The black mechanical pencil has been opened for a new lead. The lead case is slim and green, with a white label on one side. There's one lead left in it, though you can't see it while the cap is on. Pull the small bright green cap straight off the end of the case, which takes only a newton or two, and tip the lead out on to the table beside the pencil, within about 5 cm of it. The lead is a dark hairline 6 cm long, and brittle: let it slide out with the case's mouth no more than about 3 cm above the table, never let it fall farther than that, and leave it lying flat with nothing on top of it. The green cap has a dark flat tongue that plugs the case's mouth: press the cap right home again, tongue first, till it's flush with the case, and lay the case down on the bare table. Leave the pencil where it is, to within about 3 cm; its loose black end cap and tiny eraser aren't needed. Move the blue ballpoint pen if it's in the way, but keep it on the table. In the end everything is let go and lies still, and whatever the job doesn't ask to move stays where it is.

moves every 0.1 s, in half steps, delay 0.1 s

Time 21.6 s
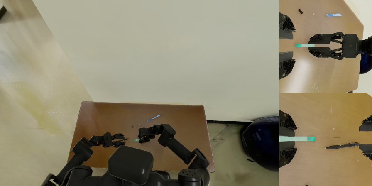C561 R494830324444582489482500598010e577748265 L467809320580558515519500402026e382742237

hold
R500502498500500500515
R500502498500500500515
R500500498500500500513
R500500500500500500506
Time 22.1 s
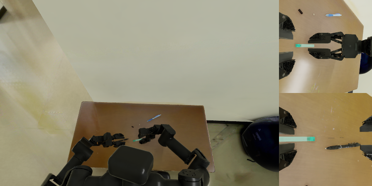C561 R494830324444582489482500598020e577748265 L466809320580558515519500402026e381742237

R502488500
R502474500
R512448502
R521430506
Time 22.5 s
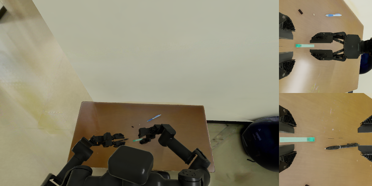C561 R495827324444582489482501598023e579748265 L466809320580558515519500402026e381742237

R523434509
R517444507
R507470505
R503488505
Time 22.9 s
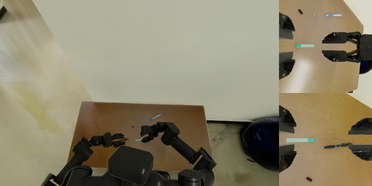C561 R499817325444582489482500598023e584745264 L466809320580558515519500402026e381742237

R500496500
hold
hold
hold
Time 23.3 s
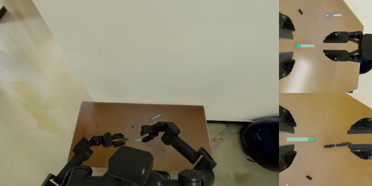C561 R499816325444582490482500598023e584745264 L466809320580558515519500402026e381742237

hold
hold
hold
hold
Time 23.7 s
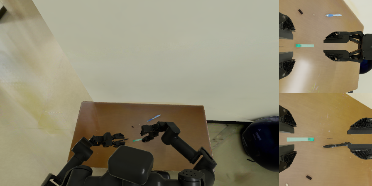C561 R499816325444582490482500598023e584745264 L466809320580558515519500402026e381742237

hold
hold
hold
hold
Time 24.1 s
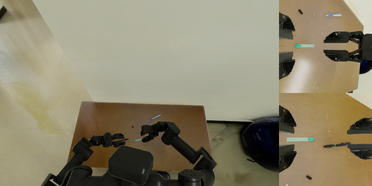C561 R499816325444582490482500598023e584745264 L466809320580558515519500402026e381742237

done
